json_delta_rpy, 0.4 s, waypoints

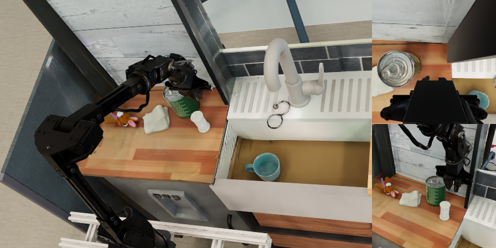R 350 -15 100, 27 6 -96, 9 -100 -3, 13. Camera -145 -514 875, 41 49 -77, 32 -87 -38

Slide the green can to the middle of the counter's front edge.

{"arm": {"position": {"x": 31.3, "y": 67.9, "z": 25.2}, "rotation": {"roll": -0.9, "pitch": -1.6, "yaw": 3.4}, "grip": 0.25}}
